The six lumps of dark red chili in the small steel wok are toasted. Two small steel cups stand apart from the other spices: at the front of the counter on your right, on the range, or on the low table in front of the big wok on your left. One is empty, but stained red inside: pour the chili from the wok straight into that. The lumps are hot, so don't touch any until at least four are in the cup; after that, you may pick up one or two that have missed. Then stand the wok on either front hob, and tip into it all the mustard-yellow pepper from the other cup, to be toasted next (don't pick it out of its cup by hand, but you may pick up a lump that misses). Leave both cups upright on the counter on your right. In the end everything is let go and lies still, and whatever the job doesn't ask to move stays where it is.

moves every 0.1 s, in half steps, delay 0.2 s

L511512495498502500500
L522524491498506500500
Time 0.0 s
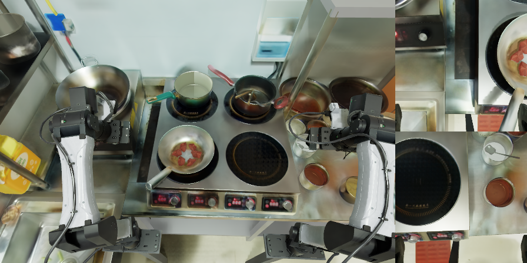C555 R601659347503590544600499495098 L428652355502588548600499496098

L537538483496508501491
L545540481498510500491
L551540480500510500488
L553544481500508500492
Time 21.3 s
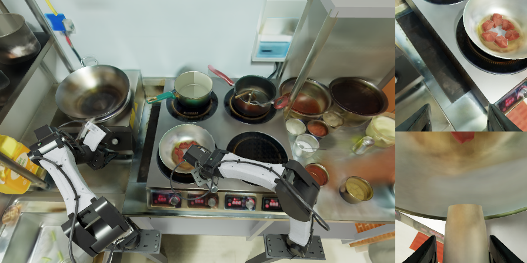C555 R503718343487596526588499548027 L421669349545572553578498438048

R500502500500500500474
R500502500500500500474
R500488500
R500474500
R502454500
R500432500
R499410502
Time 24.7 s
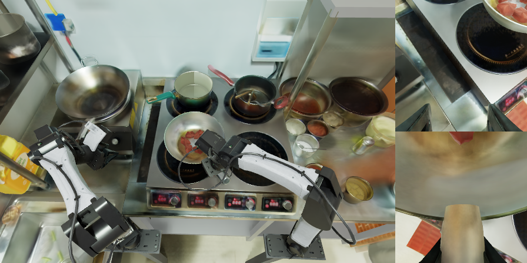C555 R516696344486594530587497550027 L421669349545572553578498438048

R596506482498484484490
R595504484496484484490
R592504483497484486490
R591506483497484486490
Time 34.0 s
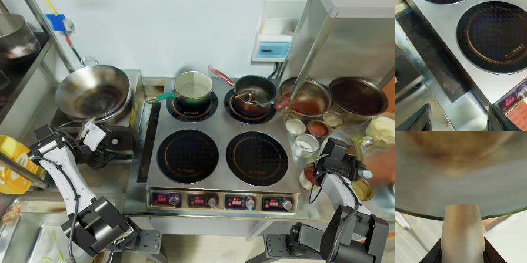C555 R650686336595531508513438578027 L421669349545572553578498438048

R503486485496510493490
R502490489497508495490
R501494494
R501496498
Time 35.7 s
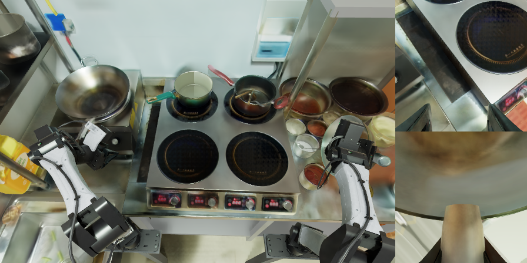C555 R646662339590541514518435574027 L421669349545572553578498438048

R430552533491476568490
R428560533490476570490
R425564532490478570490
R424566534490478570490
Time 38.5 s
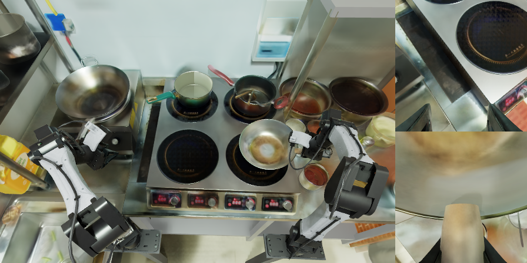C555 R610710365492598520538485591027 L421669349545572553578498438048

R428552447477490544490
R430550445475492545490
R433546442475492543490
R437544441473492541490
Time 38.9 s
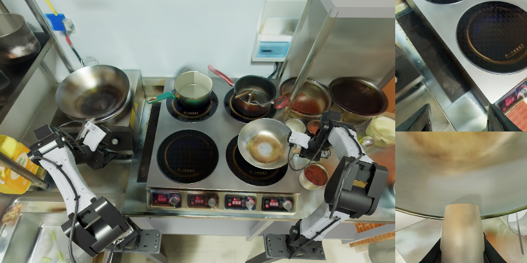C555 R608711366489597522538483591027 L421669349545572553578498438048

R437542441473492541490
R437542441472492539490
R437542441472492539490
R439538440474492537490
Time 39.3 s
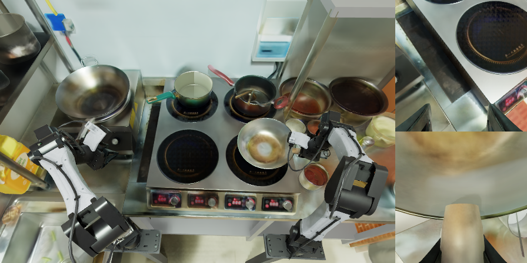C555 R608712366488597522539484591027 L421669349545572553578498438048

R446526445476492530490
R456514451479492523490
R466506459482494519490
R473500465485496514490
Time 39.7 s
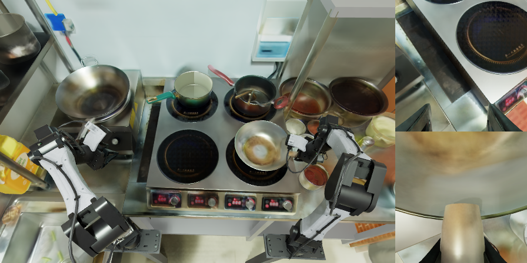C555 R604717363477596517538493592027 L421669349545572553578498438048

R479498472488498511490
R483496481492500508490
R489494490496500507490
R493494497
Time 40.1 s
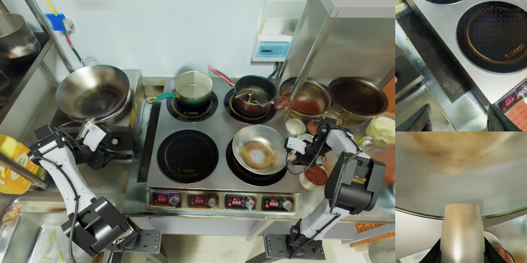C555 R601718359474596511536500593027 L421669349545572553578498438048

R494494501
R497494503
R497494505
R497494505
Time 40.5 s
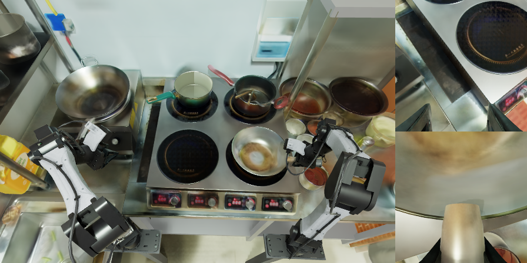C555 R601718358473596509536501593027 L421669349545572553578498438048

R497494507
R499494506
R499494506
R500494508
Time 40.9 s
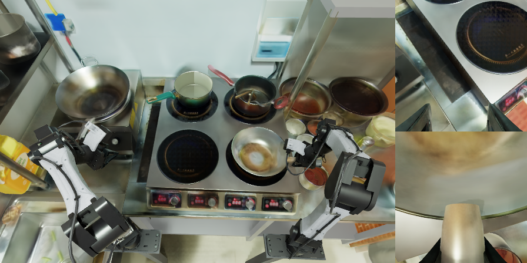C555 R600717358472596509536502593027 L421669349545572553578498438048

R500494508
R500496508
R502496508
R502496508
R502496508504502499528
R499496506504502499528
R503498505503502497524
R515508492498502490500
R520494487495500487500
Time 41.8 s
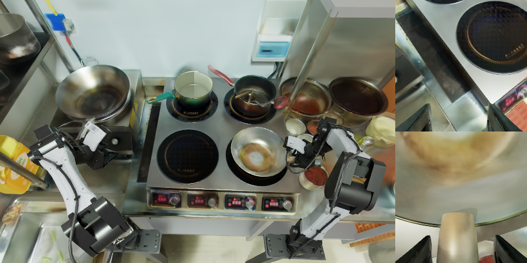C555 R598716360466593513536501593053 L421669349545572553578498438048

R522478487495500487500
R525454484495500487500
R529436483494500485500
R538426477493500479500
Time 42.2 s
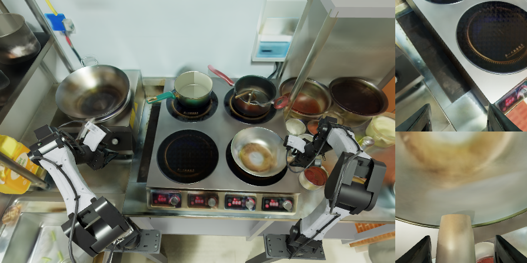C555 R598713361467593513536500593053 L421669349545572553578498438048

R545426471490500474500
R560434466486502468500
R569440463483502463500
R584454462482502459500
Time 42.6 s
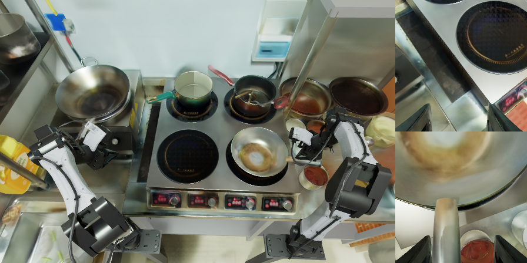C555 R604698362475595517538494592053 L421669349545572553578498438048

R594462462480504457500
R604480461477504456500
R609492464475506456500
R612512468472506459500
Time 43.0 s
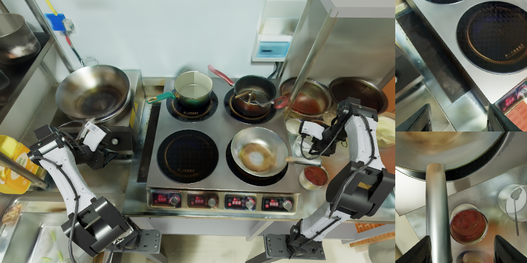C555 R614689361489598517540489591053 L421669349545572553578498438048

R614524469470506460500
R614532471469506462500
R615534473471506462500
R614538478471506464500
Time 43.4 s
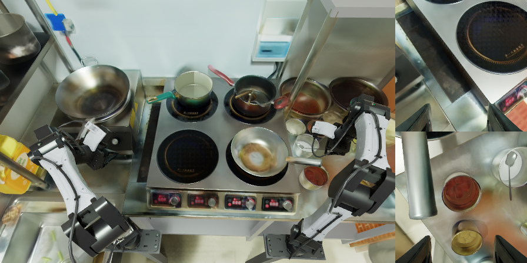C555 R630689358506599509543490589053 L421669349545572553578498438048

R612542480473506465500
R613546484473508465500
R611548484476508467500
R610552487476508467500
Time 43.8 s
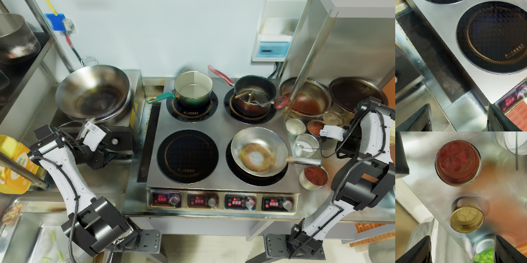C555 R643695357516599499547493588053 L421669349545572553578498438048

R607554485476508469500
R606556486474508469495
R606556486475508471495
R603558484475508473495
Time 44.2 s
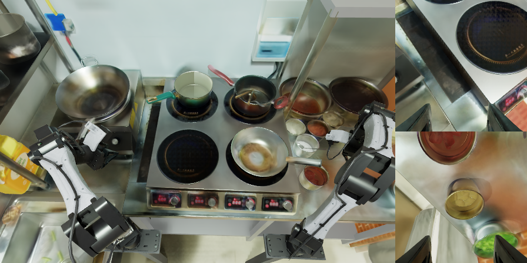C555 R654702356524597493551494586052 L421669349545572553578498438048

R601560483475508473500
R596562482473508473500
R594566480474508475500
R592568481474508475500
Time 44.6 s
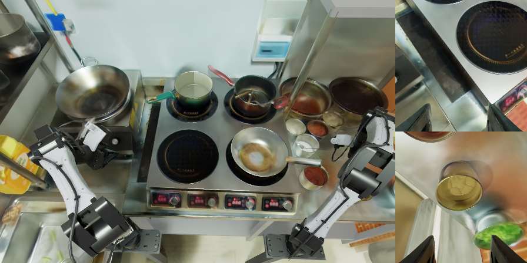C555 R666710356530594485556496583047 L421669349545572553578498438048

R589568477474508477500
R587568476474508477500
R585570476474508477500
R580574473473508480500
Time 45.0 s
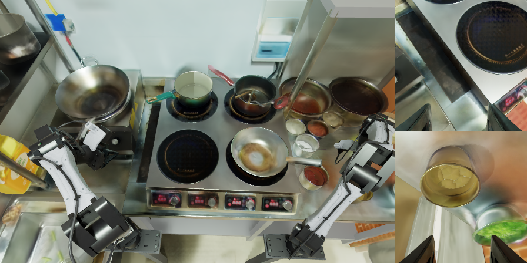C555 R678722355535591477560497580047 L421669349545572553578498438048

R576572472473508480500
R557554472476506483500
R549546470478506485500
R543540472478506485500
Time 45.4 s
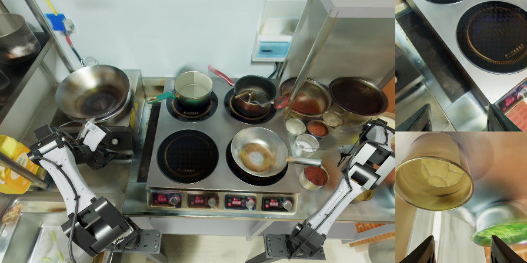C555 R686731355537588471563499578047 L421669349545572553578498438048

R543542474480506484500
R536544471478506487500
R532542468479504488500
R528534469479504488500
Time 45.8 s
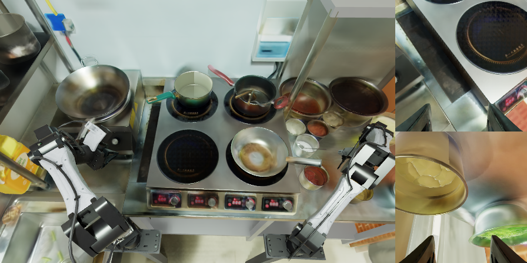C555 R690736355539587469564499577047 L421669349545572553578498438048

R526530471481504488500
R524528472481504488500
R522530470481502490500
R522530470481502490500
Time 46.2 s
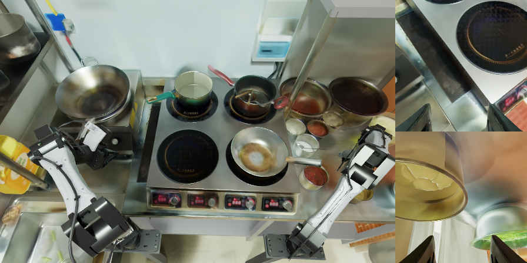C555 R692739354539586467565499576047 L421669349545572553578498438048

R522530470481502490500
R520526471481502490500
R516520472481502490500
R516516472482502492500
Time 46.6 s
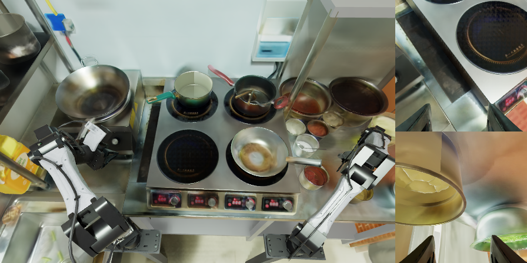C555 R693741354540585466566499575047 L421669349545572553578498438048

R514514474482502492500
R514514472482502492500
R511516469480502492500
R507516470482502494500
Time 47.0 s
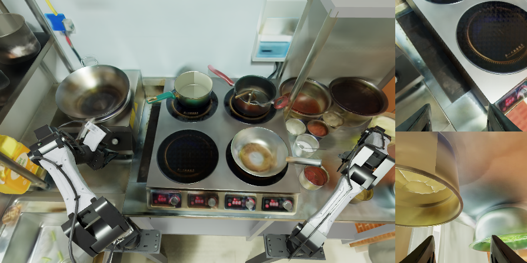C555 R694741354541585466566498575047 L421669349545572553578498438048

R507508476486500495500
R505500485491500496500
R502498491493500497500
hold
